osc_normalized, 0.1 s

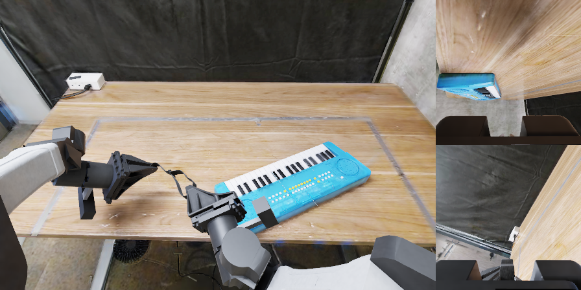R 327 91 163, 95 29 6, 16 -33 -93, 16. L 409 195 145, 35 -71 -62, 90 44 0, 6. Camera 29 25 621, 69 2 -72, 1 -100 -1

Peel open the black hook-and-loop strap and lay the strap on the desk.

[0.006, -0.002, 0.004, 0.003, -0.001, -0.005, -0.41, -0.014, -0.010, 0.000, -0.005, 0.013, -0.008, 1.00]
